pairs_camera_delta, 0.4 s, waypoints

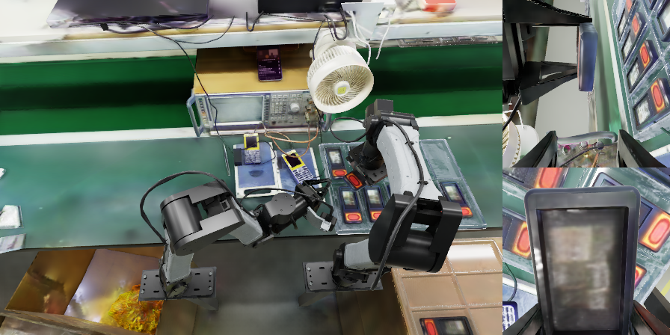R 319 20 787, 16 44 88, 49 74 -46, 54. L 207 54 776, 81 -48 34, 1 60 80, 40. Camera 842, -2 -51 -86

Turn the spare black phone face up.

R: position x=-1 y=+0 z=-1 rotation rx=+0.3 ry=+0.1 rz=+0.3 grip=-7 | L: position x=+22 y=+3 z=-11 rotation rx=+4.7 ry=+2.9 rz=+3.8
